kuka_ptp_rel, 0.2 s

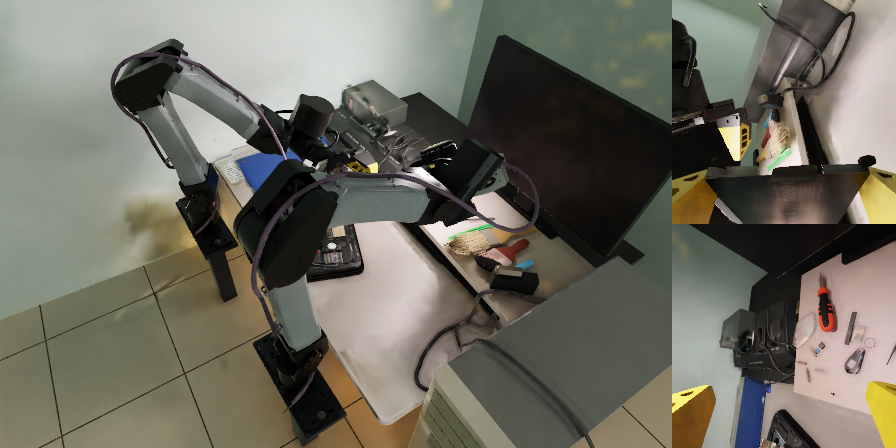R joints 0 85 60 -11 -38 36, 411 -130 211, 65 61 -46, 6 -64 -76, 94. L joints -29 78 35 19 44 83, 262 -46 176, 24 -93 -28, -45 15 -88, 83. Camera -123 -568 787, 36 58 -73, 84 -53 -1

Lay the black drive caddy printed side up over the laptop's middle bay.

R: PTP_REL {A1 0.42, A2 1.10, A3 5.94, A4 -12.25, A5 7.20, A6 -10.88}
R: GRIP(94.4)
L: PTP_REL {A1 -3.57, A2 2.84, A3 4.86, A4 -11.10, A5 -6.25, A6 -4.86}
L: GRIP(65.3)
